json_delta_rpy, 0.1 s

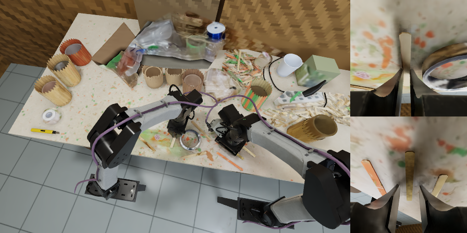R 228 -175 15, -1 0 -100, 84 -54 0, 30. L 258 84 17, 0 1 -100, -18 -98 -1, 10. Camera 38 53 747, 39 6 -92, 15 -99 0

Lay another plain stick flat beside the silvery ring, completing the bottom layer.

{"right": {"position": {"x": 0.0, "y": 0.1, "z": -1.5}}, "left": {"grip": 0.00}}
